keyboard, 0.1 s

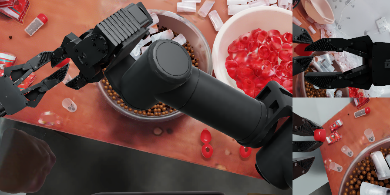R -197 663 238, -59 81 3, 55 43 -72, 44. L -214 667 269, 70 25 67, 54 42 -72, 27. Camera 864, -3 96 27, 100 3 0

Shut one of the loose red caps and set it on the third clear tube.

R> d3 r5 x1 L> x6
